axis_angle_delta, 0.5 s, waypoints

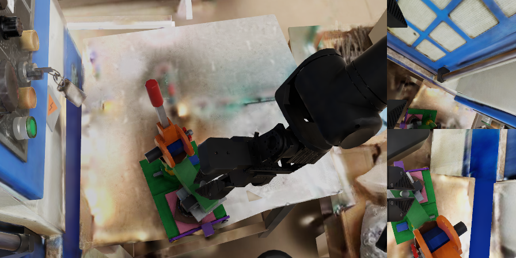R 319 -144 163, 32 39 -86, 80 -59 3, 11. L 265 234 528, 54 -9 -84, -16 -99 0, 108. Camera 169 35 1039, 26 -26 -93, -71 -71 0

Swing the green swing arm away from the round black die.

right position: 2.0 -6.5 0.0; rotation: -0.01 0.05 1.00 7.5; gripper: 0.0
left gripper: 10.8
